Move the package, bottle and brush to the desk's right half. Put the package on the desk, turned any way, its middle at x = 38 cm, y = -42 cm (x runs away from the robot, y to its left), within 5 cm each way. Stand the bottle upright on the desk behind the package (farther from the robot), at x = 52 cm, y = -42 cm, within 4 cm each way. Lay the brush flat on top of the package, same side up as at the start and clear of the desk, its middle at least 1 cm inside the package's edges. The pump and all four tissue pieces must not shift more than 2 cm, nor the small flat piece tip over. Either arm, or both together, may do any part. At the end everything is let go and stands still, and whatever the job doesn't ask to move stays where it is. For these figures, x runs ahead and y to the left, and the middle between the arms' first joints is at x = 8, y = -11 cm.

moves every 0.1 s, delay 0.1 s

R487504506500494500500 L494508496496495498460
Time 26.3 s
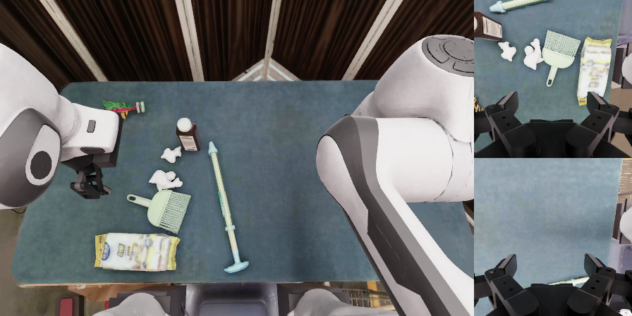C568 R557638299499600501501501400085e561555180 L434638296501600499502499400085e435555177

R474508513500489500500 L487516491493490495460
R469510515500487500500 L485519489491488494460
R462514519499484500500 L482525486489486492460
R458516522498482501500 L483527484487485491460
R463515522498484501500 L486525485488486492469
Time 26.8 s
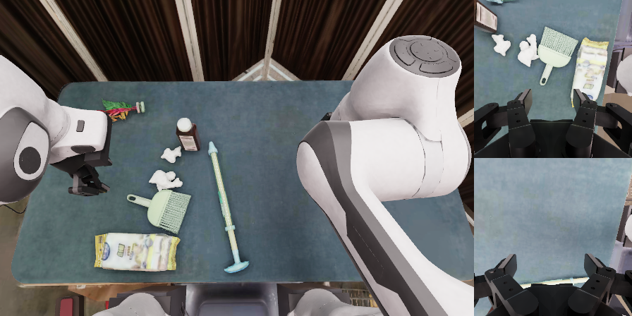C568 R550640302500600503513503401085e562554183 L429642294506600494512493401047e435554180

R461516523498483501500 L486525484487485492479
R459516525498482501500 L485526483486484492489
R462515522498484501500 L488523485488485492500
R460515523497483501500 L486524485487485491500
R458516524497482501500 L486525484487484491500
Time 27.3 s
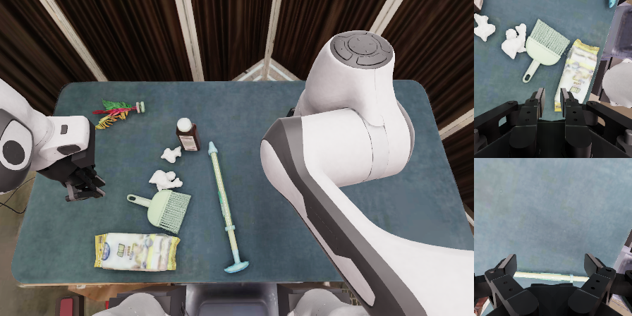C568 R535645309501600503535502406085e562550195 L422652289518597483529478407021e435551188

R462515522497484502500 L487522485488485492500
R459516523498483502500 L486523486487485491500
R457517524498482502500 L486523485486484491500
R461516522498484501500 L487520487487486492500
R459517523497483501500 L485521488487485491500
